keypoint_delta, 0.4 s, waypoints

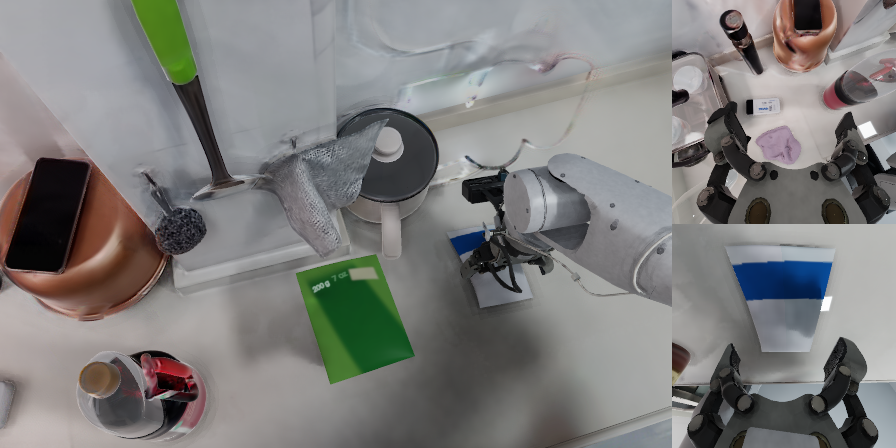R 265 823 274, 0 100 -3, 98 0 20, 120. L -472 563 -11, 8 60 80, 99 1 -11, 121. Camera 866, 0 92 39, 100 0 0

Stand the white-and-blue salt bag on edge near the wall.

R500539500497500496505500501
